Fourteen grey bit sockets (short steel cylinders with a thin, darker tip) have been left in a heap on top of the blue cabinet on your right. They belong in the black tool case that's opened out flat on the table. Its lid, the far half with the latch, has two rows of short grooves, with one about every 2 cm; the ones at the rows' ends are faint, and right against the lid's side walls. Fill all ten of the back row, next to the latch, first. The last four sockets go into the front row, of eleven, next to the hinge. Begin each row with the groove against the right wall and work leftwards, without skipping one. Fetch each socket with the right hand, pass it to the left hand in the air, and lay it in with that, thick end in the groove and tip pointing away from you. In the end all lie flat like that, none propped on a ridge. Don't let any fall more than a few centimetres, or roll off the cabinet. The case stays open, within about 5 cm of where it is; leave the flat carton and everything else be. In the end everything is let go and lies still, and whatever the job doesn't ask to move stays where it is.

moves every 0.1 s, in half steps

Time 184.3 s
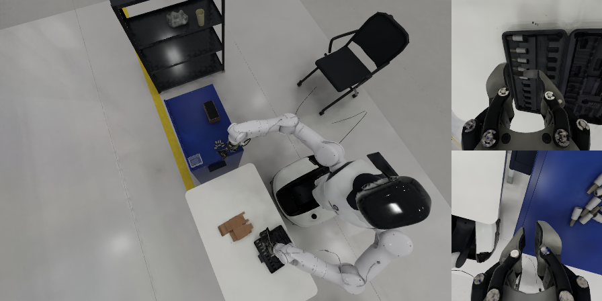C573 R513833356488598486434503575014e598768377 L575861197474596503586522545032e667784172

R464502536520510504500e478496478 L509522434483488489490
R466502537520510504500 L508522438486490490490
R471502527516510503500 L508520449489494493490
R477502520511508502500 L506516456490494495490
R487502511506504500500 L502508476495496498490
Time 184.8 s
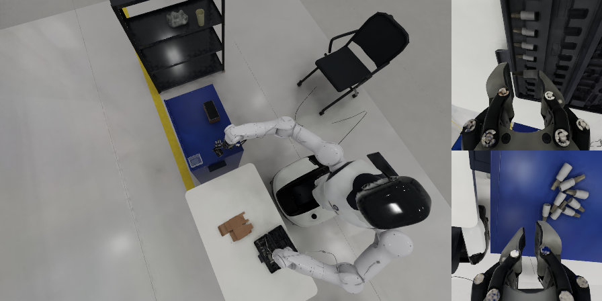C573 R506834364485599501440490579014e594768372 L577866184481598492584521549032e666784173

R489500510 L502506480496498499490
R489502512502502499500 L501506478496498499490
R489502512e492488494 L503508478
R490502508503502501500e492486496 L502506482497498499490
R489498512 L503506484
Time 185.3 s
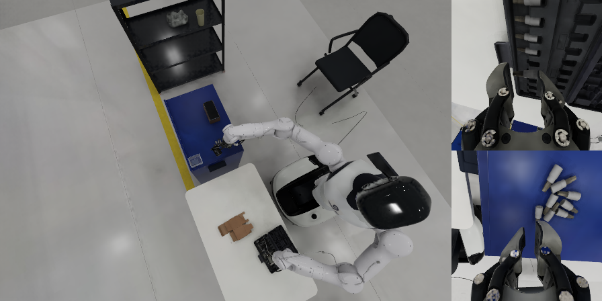C573 R504834366485599503441488580014e592768370 L578868180482598489584521550032e666784173

R491498511503502501500 L501506485497498499490
R492500509 L501506485e493488498
R492500507502502499500 L501506485497500499490e493488498
R493500504 L500500487
L500498494
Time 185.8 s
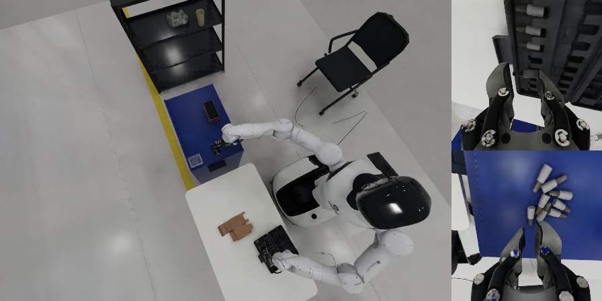C573 R502835368485599505442487580014e590767368 L579869177483598487584521550032e665783173

Re501492504
Re502492506
R499496503
hold
hold
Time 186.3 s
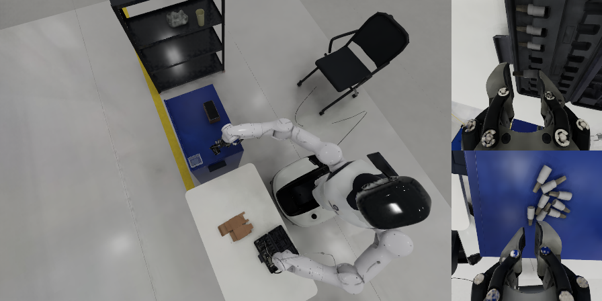C573 R502834368485599505442487580014e590767368 L578869177483598487584521550032e665783173

hold
hold
hold
hold
R493522498501500515500 L499516498
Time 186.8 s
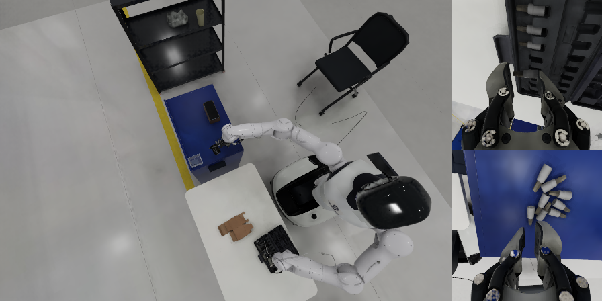C573 R501835368483598505443486581014e591767369 L578869177482598487584522550032e665783173

R489544498501502527500 L499532498
R501550504503498516500 L502534499
R504540505 L503528503
R499526503 L501520502
R498520501 L501516504
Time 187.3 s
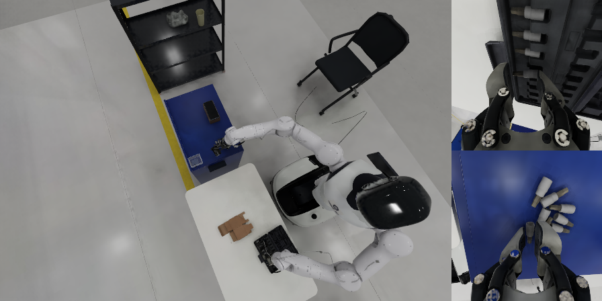C573 R499843368473596505444480580014e594768373 L578875176483598487584522550032e664784175

R500510500 L503510501
R502506499 L501506502
R502504499499500498493 L501504502502498499514
R502504499499500498493 L501504502500498500505
hold
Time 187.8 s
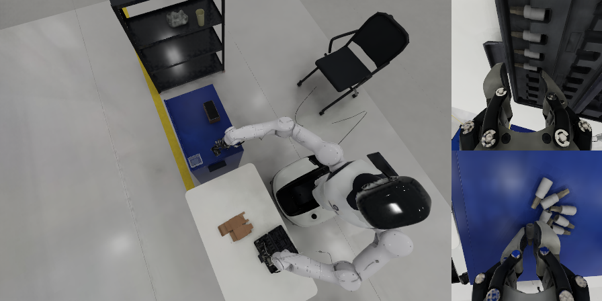C573 R499843368473596505444480581010e594768372 L579875176483598487583522551038e664785175

hold
hold
hold
hold
R502490499 L500488500
R502478499 L500476500
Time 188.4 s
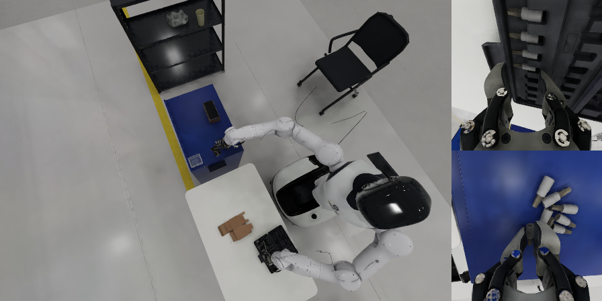C573 R500843368474596505444481581010e594768372 L579875177483598487584521551037e664785175

R498456501 L497456499
R494438502 L497442497
R494454500 L495458498
R494480500 L497484497
R498494501 L502498499
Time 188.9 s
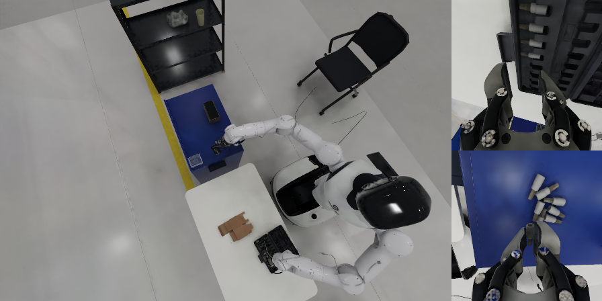C573 R500835368474596505444481580010e594766374 L578867177483598487583522551037e665782172

R498494501
R498496501
R497496503
R496496501
R498496501
hold
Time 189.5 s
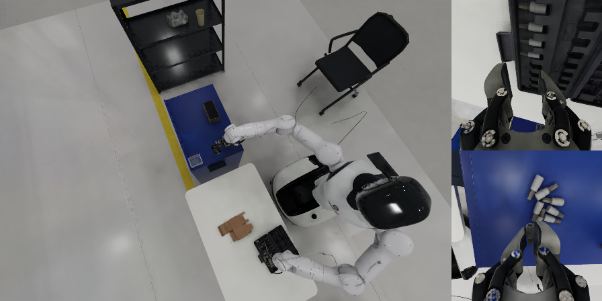C573 R500835368474596505444480580010e595766374 L579867177483598487583522551037e665782172

hold
hold
hold
R514496478495502504490 L496490527506496498506
R529492461490502508490 L491478554511490496506
R540494455484500510491 L483470573516484497505
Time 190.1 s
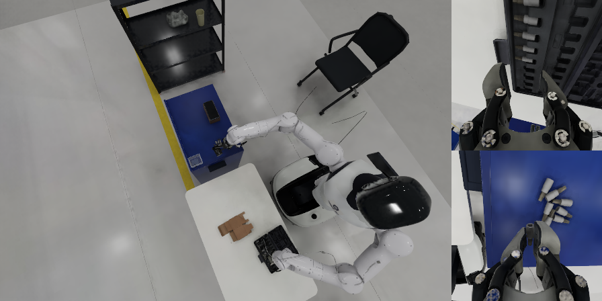C573 R502833362469595499446483583010e598762378 L578864183486599491581517556041e663782174

R542496456480500511491 L484470571518480496500
R545498457477502514491 L487472568521478493500
R545500457475502515491 L487472568521478493500
R548504460477502512491 L485470568521476495500
R547504459477502512491 L485472568523474494500
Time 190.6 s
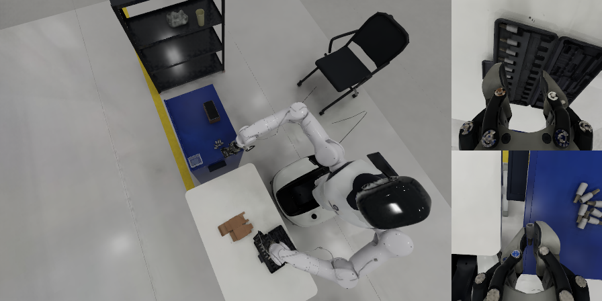C573 R511831349456587478450496587010e609749388 L576857201492599507569500573042e658782179

R545506459475502515491 L487472566525474494500e475484515
R545508459474504515491 L489474567525474492500e477482512
R546510461473504513491 L487472561523474492500
R543508460475502513491 L488472565525474492500
R541508461475502513491 L487472568525472492500
